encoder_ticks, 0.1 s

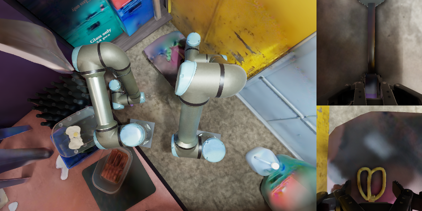R joints 95 -51 110 -150 -90 -43, 555 -26 211, 0 0 -100, -75 66 0, 82. L joints 107 -22 136 -204 -90 -196, 275 430 18, 0 0 -100, 56 -83 0, 25. Camera 86 10 1391, 10 10 -99, 17 -98 -9
3127,1466,3301,345,1020,1559,82,3265,1795,3598,-274,1027,-188,25

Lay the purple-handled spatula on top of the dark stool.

3126,1442,3303,364,1020,1558,82,3265,1780,3606,-267,1027,-188,10
